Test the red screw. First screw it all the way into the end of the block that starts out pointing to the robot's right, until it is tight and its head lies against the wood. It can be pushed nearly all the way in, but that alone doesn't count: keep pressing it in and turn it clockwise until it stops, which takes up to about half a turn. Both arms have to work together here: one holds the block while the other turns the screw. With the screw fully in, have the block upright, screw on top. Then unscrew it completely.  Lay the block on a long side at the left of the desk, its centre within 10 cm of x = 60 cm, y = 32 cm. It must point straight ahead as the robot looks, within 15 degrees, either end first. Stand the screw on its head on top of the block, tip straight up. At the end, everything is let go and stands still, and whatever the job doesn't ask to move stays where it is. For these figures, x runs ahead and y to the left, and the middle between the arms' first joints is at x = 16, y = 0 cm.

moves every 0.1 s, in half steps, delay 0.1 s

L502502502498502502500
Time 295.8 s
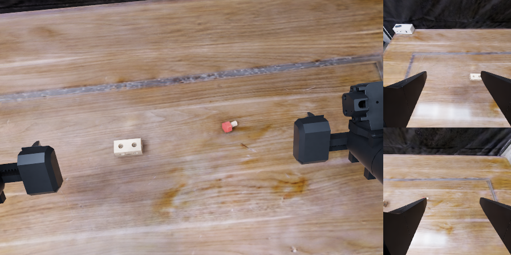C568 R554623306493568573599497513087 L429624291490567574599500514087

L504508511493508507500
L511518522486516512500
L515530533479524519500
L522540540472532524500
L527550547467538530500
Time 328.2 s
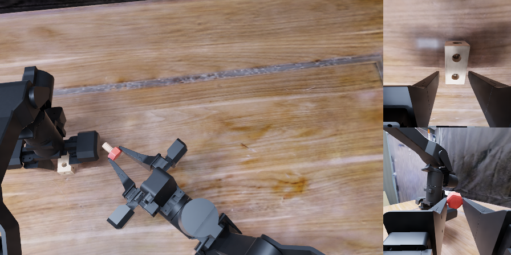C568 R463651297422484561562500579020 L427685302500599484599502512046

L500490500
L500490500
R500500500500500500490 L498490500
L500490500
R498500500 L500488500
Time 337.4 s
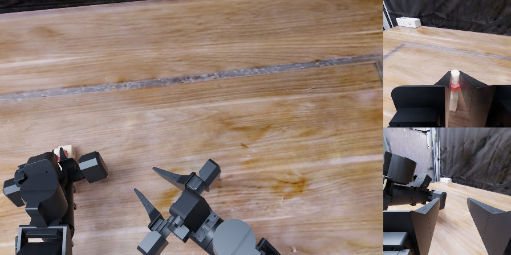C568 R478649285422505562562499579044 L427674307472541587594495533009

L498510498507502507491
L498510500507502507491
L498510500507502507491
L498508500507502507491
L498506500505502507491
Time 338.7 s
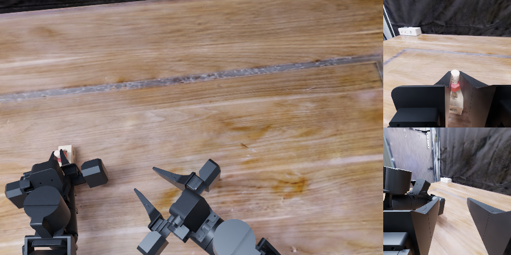C568 R478649285422505562562499579044 L426677308471531591595500530009

L502512500
L502510500
L500506500500500500523
L500502500500500500523
L500502498500500500520
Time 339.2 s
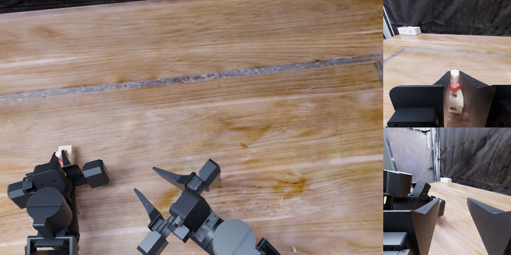C568 R478649285422505562562499579044 L426679308472531591595500530021

hold
hold
hold
L501490496500500500512
L503476494500500500512
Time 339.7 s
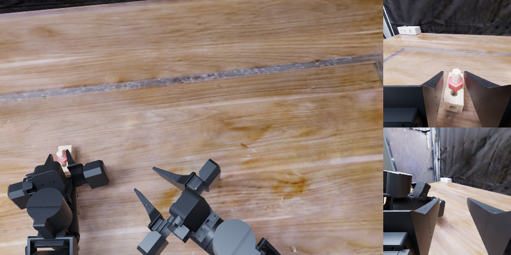C568 R478649285422505562562499579044 L426679307472531591595500530035

L503472492500500500506
L501470492
L501470492
L501472492
L503470492
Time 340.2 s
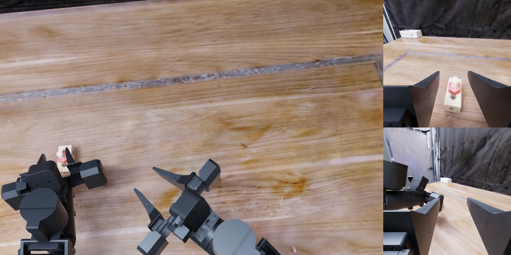C568 R478649285422505562562499579044 L426672306472531591595500530045

L503478494
L500490498
hold
hold
hold
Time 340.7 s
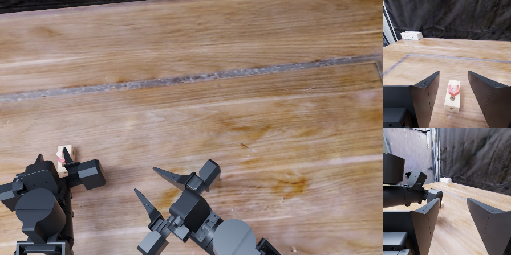C568 R478649285422505562562499579044 L427669305472531591595500530045

hold
hold
hold
hold
hold
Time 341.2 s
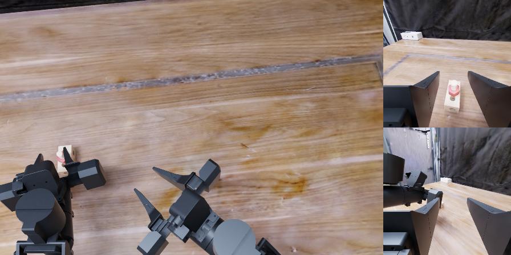C568 R478649285422505562562499579044 L427669305472531591595500530045

hold
hold
hold
hold
hold
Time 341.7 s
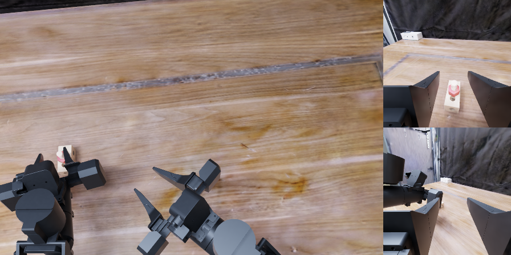C568 R478649285422505562562499579044 L427669305472531591595500530045

done
